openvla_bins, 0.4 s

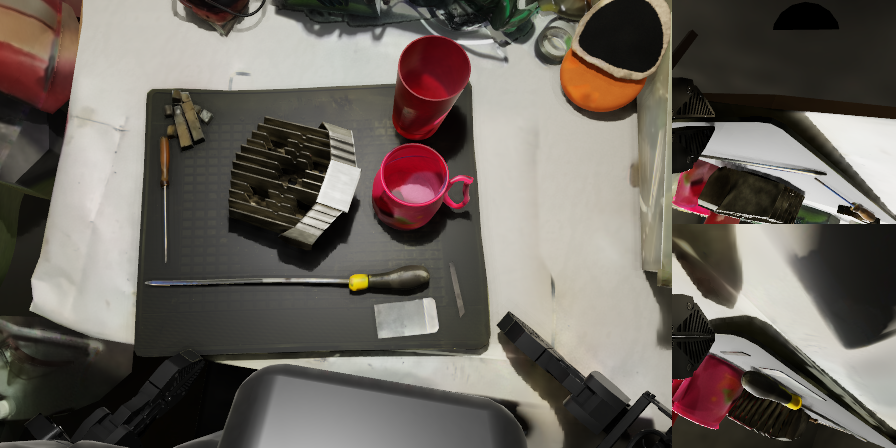R 250 145 809, -62 -60 51, -52 -17 -83, 0. L -208 199 805, 57 -58 58, 1 -70 -72, 7. Camera 856, 1 -20 -98

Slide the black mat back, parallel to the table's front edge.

130 124 126 125 119 122 62 128 128 126 127 127 129 0
